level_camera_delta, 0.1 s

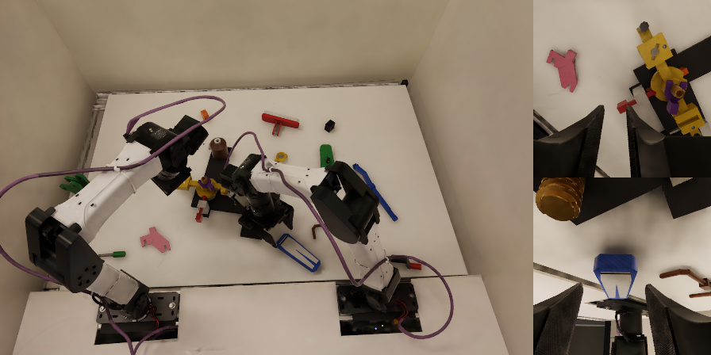R 28 891 342, 18 97 -16, 63 1 77, 63. L -250 757 425, -42 85 33, 63 1 78, 23. Camera 945, -1 86 51, 100 1 0

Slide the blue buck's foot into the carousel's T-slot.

R503521497500502500501 L500500500
